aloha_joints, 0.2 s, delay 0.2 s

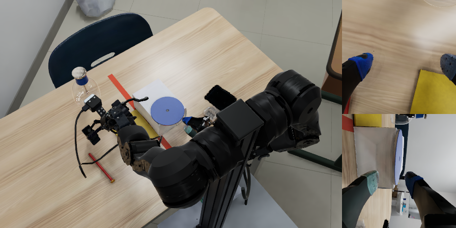R joints -7 26 -52 68 -73 -40 -24, 252 -71 83, 93 35 -15, 14 5 99, 35. L joints -46 3 28 15 -32 21 20, 445 143 34, 57 16 -80, 23 -97 -4, 91. Camera -210 326 1150, 42 -31 -86, -59 -81 0
[-0.802, 0.045, 0.483, 0.261, -0.556, 0.365, 0.344, 1.00, -0.128, 0.454, -0.904, 1.180, -1.280, -0.695, -0.415, 0.38]

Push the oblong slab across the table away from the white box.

[-0.851, 0.083, 0.465, 0.096, -0.576, 0.309, 0.299, 1.00, -0.128, 0.454, -0.904, 1.180, -1.280, -0.695, -0.415, 0.38]
